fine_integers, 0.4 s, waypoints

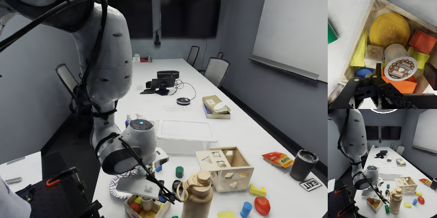R 382 -136 63, -1 1 -100, -54 84 1, 66. Camera 153 -473 664, 62 64 -46, 71 -70 0
38201,-13604,6327,8835,-30094,-120,6591

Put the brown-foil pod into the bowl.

38337,-13665,6074,8871,-30155,-84,6618
